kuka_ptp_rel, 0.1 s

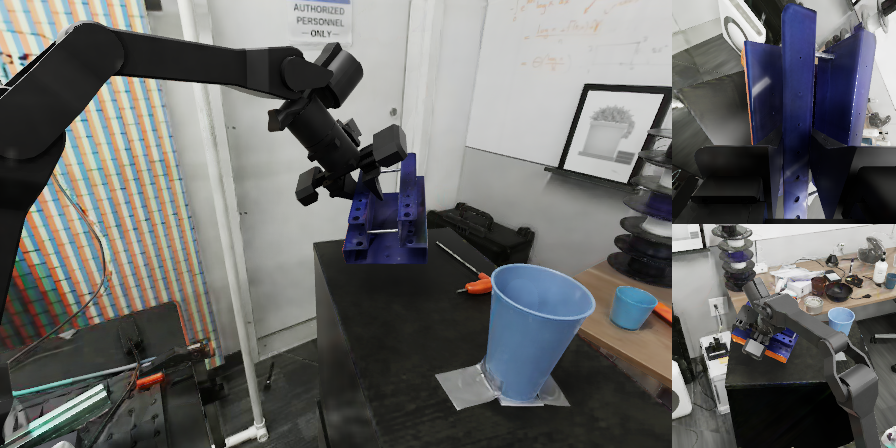R joints 17 117 110 -46 13 -36, 521 117 142, 63 -4 -77, 57 -65 51, 14. Camera 227 -304 337, 43 80 -43, 88 -48 -1

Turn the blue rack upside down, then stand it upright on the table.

PTP_REL {A1 0.13, A2 2.49, A3 1.39, A4 -2.10, A5 -0.23, A6 -2.26}
GRIP(0.0)
